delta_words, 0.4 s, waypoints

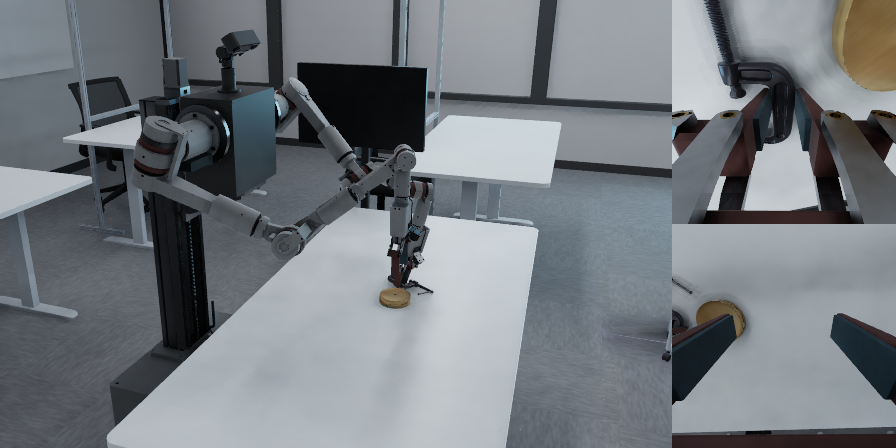R 169 704 1572, 0 100 -1, -34 -1 -94, 78. L 198 844 1801, -19 97 17, -77 -4 -64, 21. Camera 865, 0 34 94, 100 0 0

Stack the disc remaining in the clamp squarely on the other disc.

R away 2 tipaway 0 close 1 L right 1 down 2 near 2 tipright 1 close 21
